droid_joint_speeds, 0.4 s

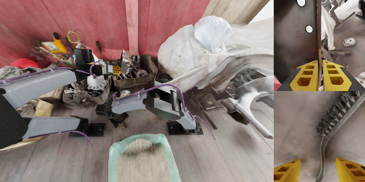R joints 81 132 93 -52 -1 37, 63 106 13, -2 -1 -100, 69 -72 -1, 56. L joints -14 75 48 -4 63 66, 280 87 282, 16 -96 -24, -80 2 -60, 4. Camera -81 -7 618, 54 0 -84, -2 -100 -1

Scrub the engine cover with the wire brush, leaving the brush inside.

[-0.01, -0.02, 0.01, 0.01, -0.01, -0.02, 1.00, 0.00, 0.00, 0.00, 0.00, 0.00, 0.00, 1.00]
